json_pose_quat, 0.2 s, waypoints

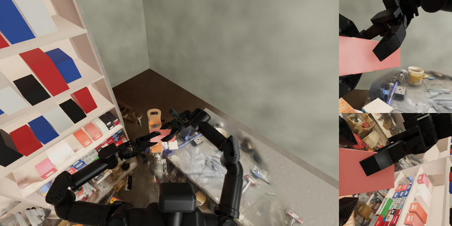R 486 112 314, -33 77 -55, 94 24 -23, 89. L 478 122 323, 64 -73 -26, -26 12 -96, 53. Camera -62 17 1206, 65 4 -76, 7 -100 1
{"right": {"position": [0.486, 0.112, 0.314], "rotation": [0.427, -0.583, -0.661, -0.203], "gripper": 0.089}, "left": {"position": [0.478, 0.122, 0.323], "rotation": [0.181, -0.322, 0.726, -0.580], "gripper": 0.053}}

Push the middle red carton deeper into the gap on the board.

{"right": {"position": [0.496, 0.089, 0.330], "rotation": [0.425, -0.583, -0.662, -0.201], "gripper": 0.088}, "left": {"position": [0.479, 0.123, 0.324], "rotation": [0.181, -0.323, 0.725, -0.581], "gripper": 0.014}}
